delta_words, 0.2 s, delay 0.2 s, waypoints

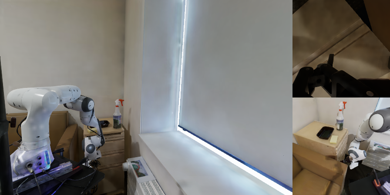R -495 814 1263, -24 78 58, -91 -39 14, 89. Camera 534, 0 13 99, 100 -3 0

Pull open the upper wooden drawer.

R left 26 up 97 near 13 tipaway 3 ccw 9 tipright 6 close 1
